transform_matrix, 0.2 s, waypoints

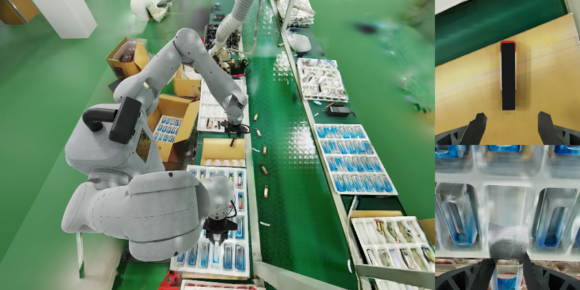R 297 -266 145, -3 -57 -82, 100 -5 0, 23. L 387 270 90, 0 0 -100, 93 -37 -1, 40. Camera 307 -283 917, -1 52 -86, 100 0 -1
right matrix: 0.039 0.999 -0.025 0.297 0.818 -0.047 -0.573 -0.266 -0.574 0.002 -0.819 0.145; gripper: 0.023
left matrix: 0.371 0.929 -0.005 0.387 0.929 -0.371 0.001 0.270 -0.001 -0.005 -1.000 0.090; gripper: 0.040

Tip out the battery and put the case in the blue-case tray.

right matrix: 0.038 0.999 -0.025 0.297 0.819 -0.046 -0.572 -0.268 -0.573 0.001 -0.820 0.142; gripper: 0.013
left matrix: 0.370 0.929 -0.004 0.388 0.929 -0.370 0.002 0.272 0.000 -0.004 -1.000 0.084
